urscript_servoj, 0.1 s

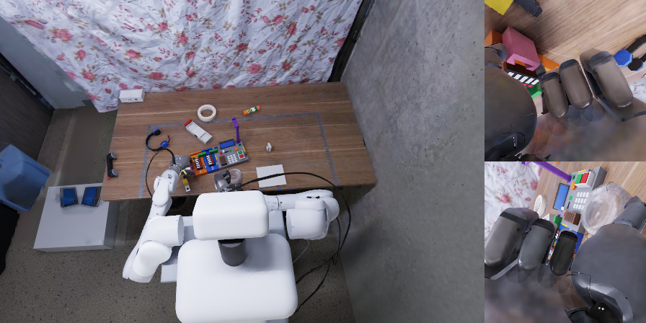R joints -29 -37 -86 -139 -117 14 78, 354 19 121, 72 -48 -50, -56 -83 -3, 92, tips -57 -104 236, -62 -212 242, -20 -140 138, -1 -142 133, 16 -149 128. L joints 79 30 1 -124 66 6 -36, 446 234 42, -1 -2 -100, 95 30 -2, 36, tips -86 139 213, -88 192 219, -43 152 124, -25 150 119, -8 162 112. Camera -192 -21 1305, 47 -1 -88, -6 -100 -1
servoj([-0.5036, -0.6458, -1.4977, -2.4220, -2.0356, 0.2502, 1.3639]) # right
rq_move(7) # right
set_thumb([-0.057, -0.104, 0.236]) # right
set_index([-0.062, -0.212, 0.242]) # right
set_middle([-0.020, -0.140, 0.138]) # right
set_ring([-0.001, -0.142, 0.133]) # right
set_little([0.016, -0.149, 0.128]) # right
servoj([1.3796, 0.5269, 0.0170, -2.1610, 1.1512, 0.1038, -0.6350]) # left
rq_move(156) # left
set_thumb([-0.086, 0.139, 0.213]) # left
set_index([-0.088, 0.192, 0.219]) # left
set_middle([-0.043, 0.152, 0.124]) # left
set_ring([-0.025, 0.150, 0.119]) # left
set_little([-0.008, 0.162, 0.112]) # left

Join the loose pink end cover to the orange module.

rq_move(0) # right
set_index([-0.061, -0.212, 0.242]) # right
servoj([1.3804, 0.5257, 0.0202, -2.1551, 1.1530, 0.1037, -0.6312]) # left
rq_move(255) # left
set_little([-0.008, 0.162, 0.111]) # left
